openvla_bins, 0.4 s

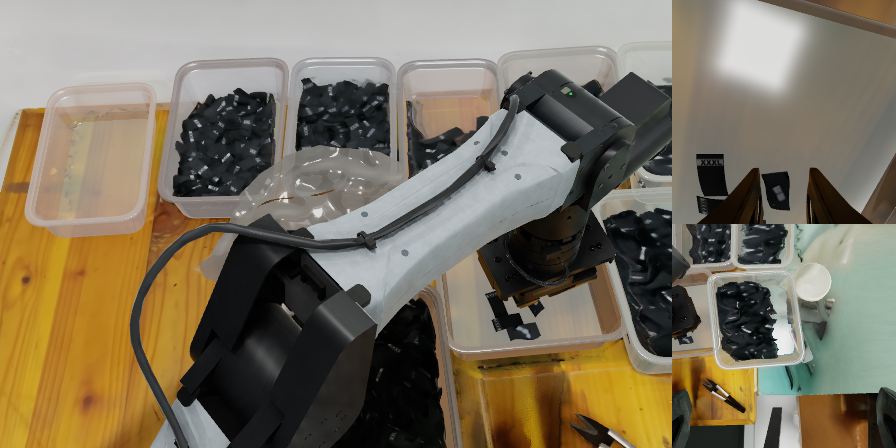R 349 -25 459, 7 8 99, 100 -2 -7, 98. L 182 60 754, 11 50 86, 94 -33 7, 26. Camera 703, -8 -52 -85

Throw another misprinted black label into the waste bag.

128 128 128 128 128 128 255 128 128 128 127 128 128 67
